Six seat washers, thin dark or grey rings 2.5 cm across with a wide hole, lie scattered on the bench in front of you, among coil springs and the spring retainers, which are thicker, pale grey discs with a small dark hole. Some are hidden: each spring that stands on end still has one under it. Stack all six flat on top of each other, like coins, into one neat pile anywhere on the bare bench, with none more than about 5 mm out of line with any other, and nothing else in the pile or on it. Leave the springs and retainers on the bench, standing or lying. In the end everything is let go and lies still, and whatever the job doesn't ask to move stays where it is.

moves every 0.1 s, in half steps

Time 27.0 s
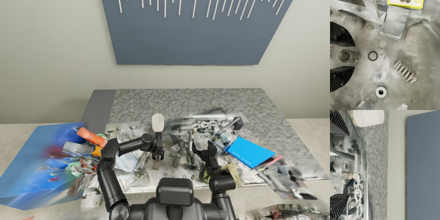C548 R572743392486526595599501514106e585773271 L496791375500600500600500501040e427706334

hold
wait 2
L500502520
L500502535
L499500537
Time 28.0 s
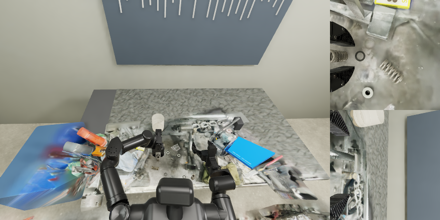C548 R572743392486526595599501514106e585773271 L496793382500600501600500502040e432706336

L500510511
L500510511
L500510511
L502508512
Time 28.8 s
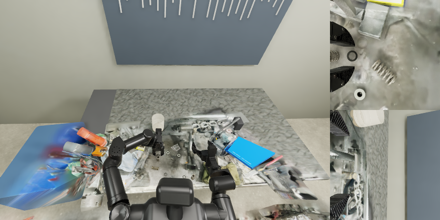C548 R572743392486526595599501514106e585773271 L496795386500600501600500502040e435707337

hold
L500506500
L500512500
L498516499
L498512499
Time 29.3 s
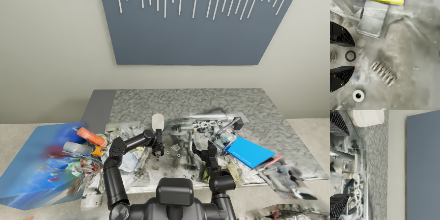C548 R572743392486526595599501514106e585773271 L496797386500600501600500502040e436708337

L500510500
L500512500
L500510500
L498506499e499516497
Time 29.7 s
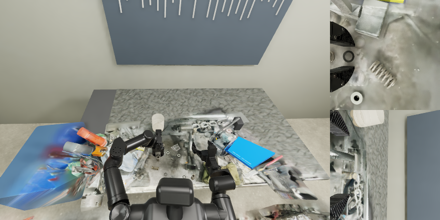C548 R572743392486526595599501514106e585773271 L495799386500600501600500501040e436709337

L500502500500500500475e497514497
L501500498499500497475
L496500500500500500480
L496502500500498500491
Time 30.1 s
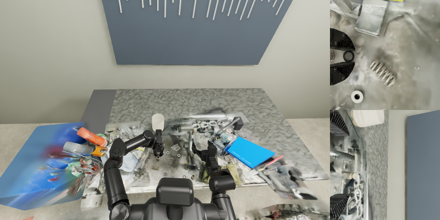C548 R572743392486526595599501514106e585773271 L496799386501600500600499501023e436711337

L496502500500498500493
L496502500500500500493
L498502499499500502493
hold
hold
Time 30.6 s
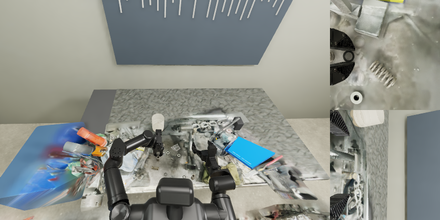C548 R572743392486526595599501514106e585773271 L496799386500600500600500502023e436710337

hold
hold
L501474498
L500448500
L506412496
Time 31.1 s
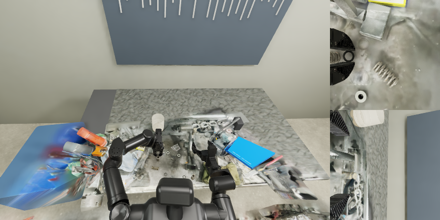C548 R572743392486526595599501514106e585773271 L495794385499600499600501502023e435709337

L511394490
L523420466
L529454449
L528474440
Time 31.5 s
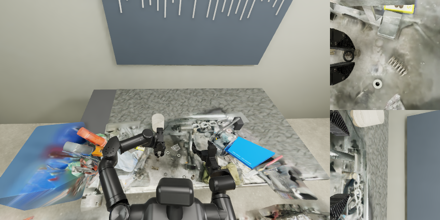C548 R572743392486526595599501514106e585773271 L499782377499600499600501502023e430703335

L530480441e482474492
L532486437e487474494
L529492432
L521494452
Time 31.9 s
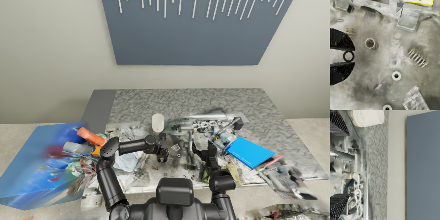C548 R572743392486526595599501514106e585773271 L504780364500600500600500502023e427701334

L521496452
L524500445
L527502438
L520502450
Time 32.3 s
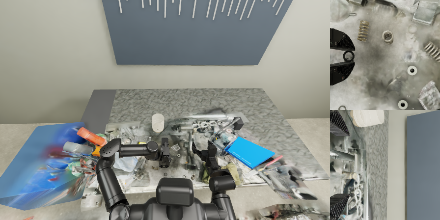C548 R572743392486526595599501514106e585773271 L508781354500600500600500503023e427701334

L515510465e506494502
L513518475e507498503
L510516482
L510512487
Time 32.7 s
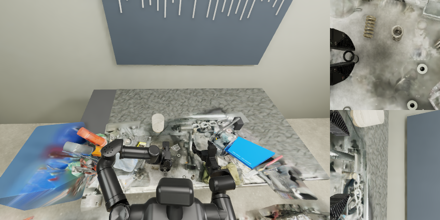C548 R572743392486526595599501514106e585773271 L510785349499600500600501502023e428702335

L510510487
L509508489
L508508491
L508508491
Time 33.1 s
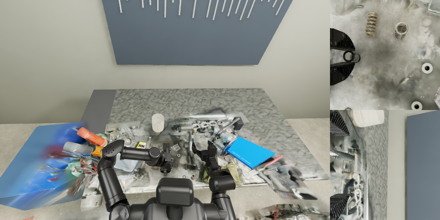C548 R572743392486526595599501514106e585773271 L510787348499600500600501502023e428703335

L509508489
L508504492
L506500496
L504496500
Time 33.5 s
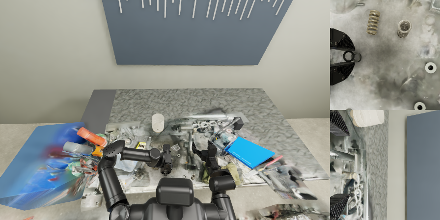C548 R572743392486526595599501514106e585773271 L511788346499600500600501502023e429704335

L504496500
L504496500
L504496502
L504496502
L504496502
hold
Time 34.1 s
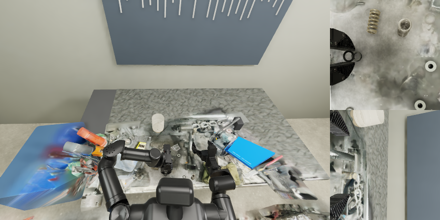C548 R572743392486526595599501514106e585773271 L511788346500600500600500502023e429704335

hold
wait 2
L500514500
L500526500
L498532499
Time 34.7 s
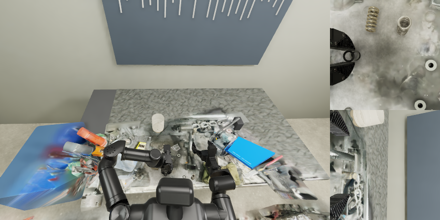C548 R572743392486526595599501514106e585773271 L512790347500600501600500501023e429705335

L496528498
L498522499
L498520499
L498520499
